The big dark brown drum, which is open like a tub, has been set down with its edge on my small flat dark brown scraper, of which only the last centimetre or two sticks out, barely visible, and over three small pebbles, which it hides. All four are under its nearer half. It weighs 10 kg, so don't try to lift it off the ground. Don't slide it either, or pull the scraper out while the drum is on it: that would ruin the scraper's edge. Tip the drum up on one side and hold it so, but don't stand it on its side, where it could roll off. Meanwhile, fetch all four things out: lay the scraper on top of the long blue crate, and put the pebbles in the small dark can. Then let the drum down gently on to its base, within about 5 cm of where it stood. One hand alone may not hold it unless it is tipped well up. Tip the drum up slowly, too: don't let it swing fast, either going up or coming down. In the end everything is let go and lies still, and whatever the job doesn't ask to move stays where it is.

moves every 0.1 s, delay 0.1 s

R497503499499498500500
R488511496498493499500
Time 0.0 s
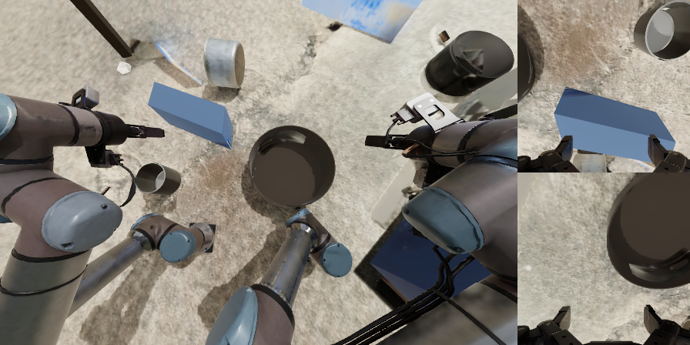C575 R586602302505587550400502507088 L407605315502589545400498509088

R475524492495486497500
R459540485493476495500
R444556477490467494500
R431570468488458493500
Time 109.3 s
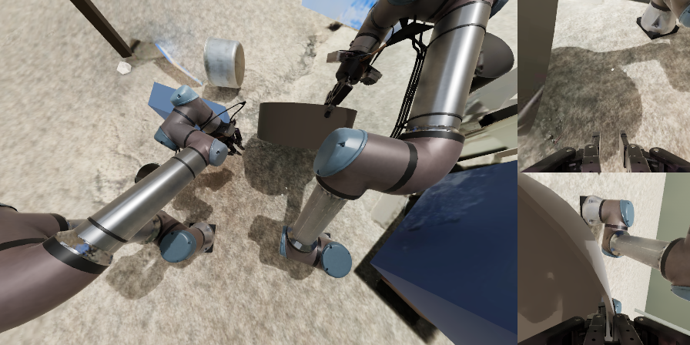C575 R551611329454546424499414448006 L476661317543587477453500412025

R500504502 L567568443513533516500
R500503502 L565567437515534516500
R500503502 L566570429518537516500
R500503502 L564569423520539515500
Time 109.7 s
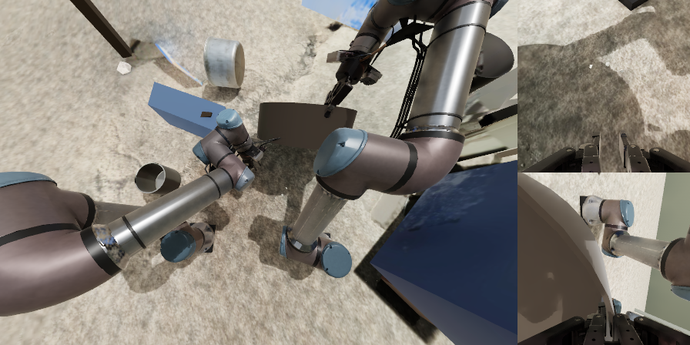C575 R551611329454546424499414448006 L495681301520595478427500431025

R500504502 L558564423520538513500
R500504502 L550556427519535511500
R500504502 L540546436518531508500
R500503502 L531536447515525506500
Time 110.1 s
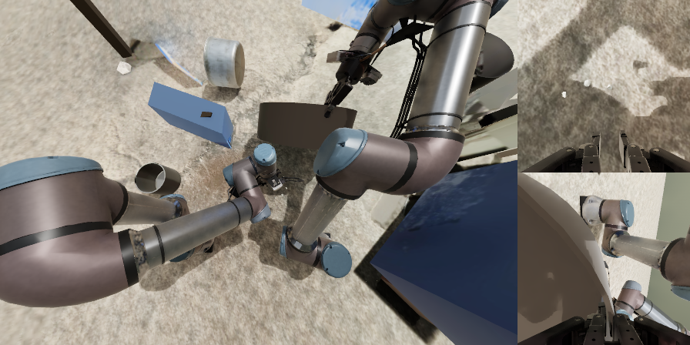C575 R551611329454546424499414448006 L509696283505599490410500457025

R500503502 L522526461511519504500
R500503502 L514516475507512502500
R500503502 L508509485504507501500
R500504502 L504505492502504501500
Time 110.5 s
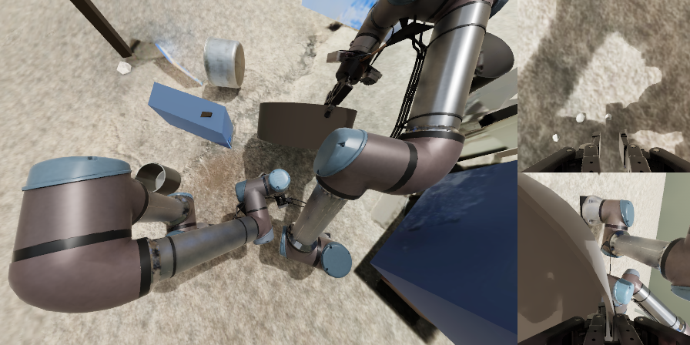C575 R551611329454546424499414448006 L514701274501600498405500470025

R500504502 L502502496
R500503502 L502501498
R500503502
R500503502
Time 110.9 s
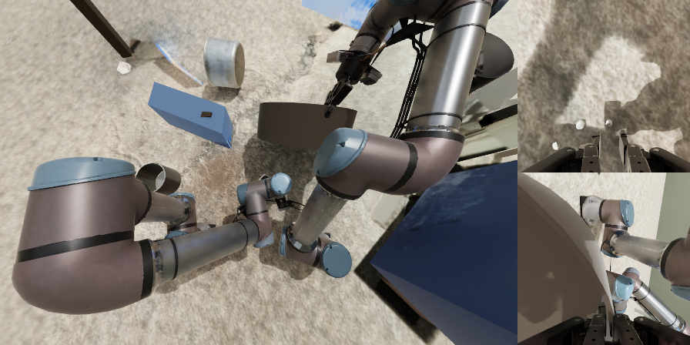C575 R551611329454546424499414448006 L514702273500600500404500472025

R500503502
R500504502
R500504502
R500504502
R500503502
R500503502
R500503502
R500503502 L499501500
R500504502 L499502499
R500504502 L500502499
R500504502 L500503498
R500503502 L500504498
R500503502 L500504497
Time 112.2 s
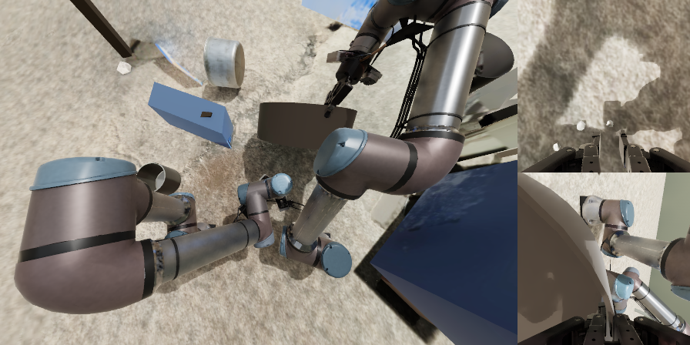C575 R551611329454546424499414448006 L515702273500600500404500473025

R500503502 L500504497
R500503502 L500504497
R500504502 L500504497
R500504502 L500504497
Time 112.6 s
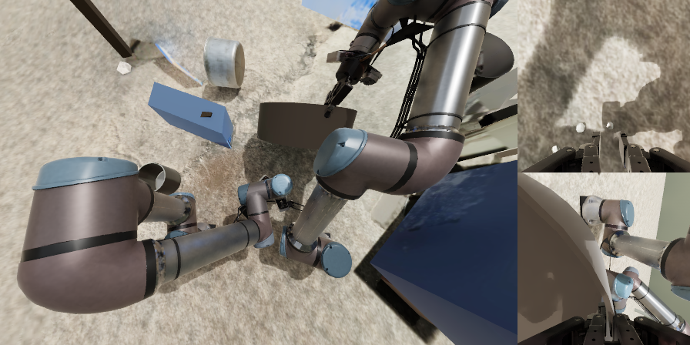C575 R551611329454546424499414448006 L515703272500600500404500473025

R500504502 L500504497
R500503502 L501504497
R500503502 L501504497
R500503502 L500504497
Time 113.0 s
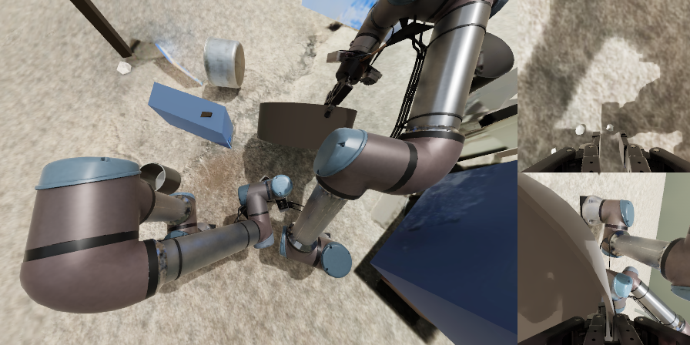C575 R551611329454546424499414448006 L515704272500600500404500473025

R500503502 L500504497
R500504502 L500504497
R500504502 L500504497
R500503502 L500504497
